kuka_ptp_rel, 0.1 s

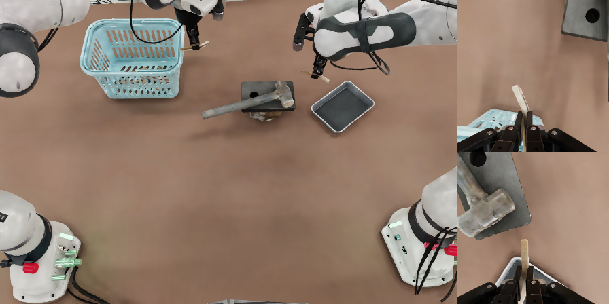R joints 15 4 12 -131 1 137 -44, 471 -287 167, 1 2 -100, 94 -33 1, 8. L joints -20 33 -25 -85 13 117 37, 557 87 219, 1 -5 -100, -99 -14 0, 8. Camera -245 9 1071, 45 -1 -89, -4 -100 -1

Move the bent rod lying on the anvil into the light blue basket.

R: PTP_REL {A1 0.36, A2 0.49, A3 0.41, A4 1.01, A5 -0.10, A6 -0.48, A7 -1.62}
R: GRIP(0.0)
L: PTP_REL {A1 1.20, A2 -0.57, A3 0.02, A4 -0.76, A5 -0.29, A6 0.11, A7 1.89}
L: GRIP(0.0)
